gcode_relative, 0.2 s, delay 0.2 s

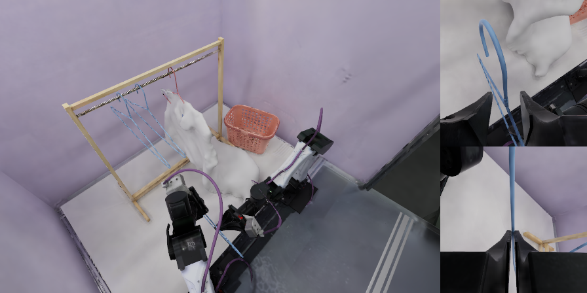R 84 145 198, 10 98 -14, 62 4 78, 3. L 181 158 292, 61 -57 -55, -42 -82 40, 35. Camera -105 333 990, 44 -46 -77, -72 -70 0

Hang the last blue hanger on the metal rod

T1 G91 G1 X0.0 Y0.0 Z0.0 A0.0 B0.0 C0.0 S0.0
T2 G91 G1 X-0.5 Y0.2 Z0.8 A0.2 B0.1 C-0.1 S0.0
